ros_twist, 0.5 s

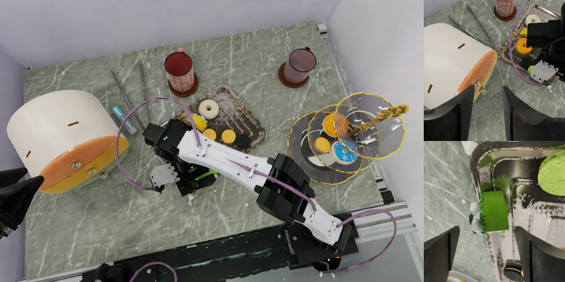R 234 12 50, -35 1 -94, 90 30 -33, 67. L 251 294 375, 76 -49 -42, -54 -84 0, 34. Camera 148 3 761, 25 -5 -97, -20 -98 0

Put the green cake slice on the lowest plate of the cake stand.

right_twist: {linear: {x: -0.009, y: -0.002, z: -0.030}, angular: {x: 0.00, y: 0.00, z: 0.00}}
right_gripper: {position: 0.067}
left_twist: {linear: {x: 0.000, y: 0.000, z: 0.000}, angular: {x: 0.00, y: 0.00, z: 0.00}}
left_gripper: {position: 0.035}
